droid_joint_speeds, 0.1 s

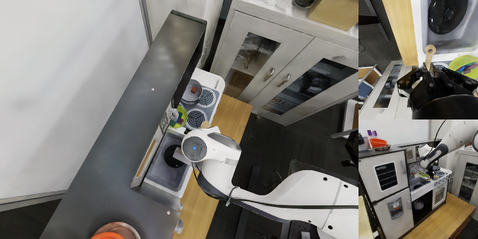R joints 1 45 -11 -80 -15 124 98, 717 -168 42, -4 -34 -94, 99 -13 0, 18. Camera 744 28 841, 11 -28 -95, -93 -36 0

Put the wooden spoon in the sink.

[0.00, -0.02, 0.00, 0.01, 0.01, -0.04, -0.02, 1.00]
